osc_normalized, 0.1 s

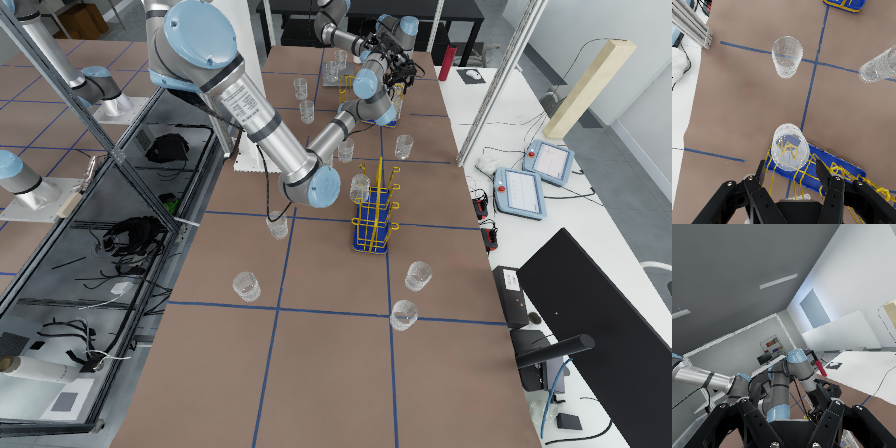R 548 41 522, 31 95 3, 83 -25 -50, 88. L 655 257 200, 0 0 -100, -98 -19 0, 79. Camera 403 -1122 1004, -2 57 -82, 100 5 1

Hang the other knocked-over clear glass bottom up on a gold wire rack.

[0.000, 0.000, 0.000, 0.000, 0.000, 0.000, -1.00, -0.008, 0.087, 0.058, -0.014, -0.006, 0.145, -0.80]
